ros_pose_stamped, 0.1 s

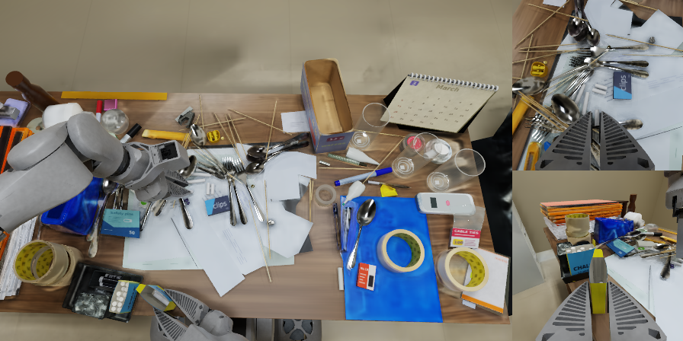R 381 125 48, 44 77 -47, 86 -50 0, 30. L 634 111 48, 9 -26 -96, -95 -32 -1, 13. Camera 404 -78 812, 34 2 -94, 3 -100 -1
right_pose: {position: {x: 0.3807, y: 0.1252, z: 0.0481}, orientation: {x: -0.743, y: -0.426, z: -0.447, w: 0.259}}
right_gripper: {position: 0.0300}
left_pose: {position: {x: 0.6341, y: 0.1109, z: 0.0483}, orientation: {x: 0.804, y: -0.578, z: 0.116, w: 0.080}}
left_gripper: {position: 0.0127}

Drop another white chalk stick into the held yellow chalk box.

right_pose: {position: {x: 0.3807, y: 0.1250, z: 0.0479}, orientation: {x: -0.742, y: -0.427, z: -0.447, w: 0.259}}
right_gripper: {position: 0.0284}
left_pose: {position: {x: 0.6321, y: 0.1109, z: 0.0461}, orientation: {x: 0.803, y: -0.579, z: 0.114, w: 0.081}}
left_gripper: {position: 0.0140}
